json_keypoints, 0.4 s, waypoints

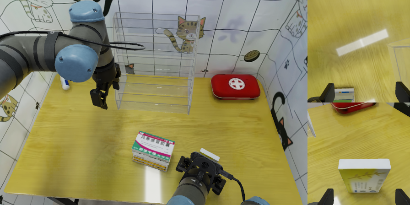R 339 -146 73, 65 -37 -66, -50 -87 -1, 87. L 517 179 202, 0 0 -100, 96 -29 0, 87. Camera 76 6 755, 61 3 -79, 4 -100 -1
{"right": {"points": [261.2, -101.8, 152.6, 366.2, -100.0, 73.7, 312.5, -192.8, 72.9]}, "left": {"points": [517.4, 178.2, 321.8, 568.6, 162.8, 201.7, 465.9, 194.5, 201.9]}}

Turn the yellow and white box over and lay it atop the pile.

{"right": {"points": [279.2, -111.1, 131.0, 378.4, -122.5, 53.5, 338.7, -191.4, 53.6]}, "left": {"points": [517.4, 178.2, 321.8, 568.4, 162.8, 201.7, 466.0, 194.4, 201.9]}}
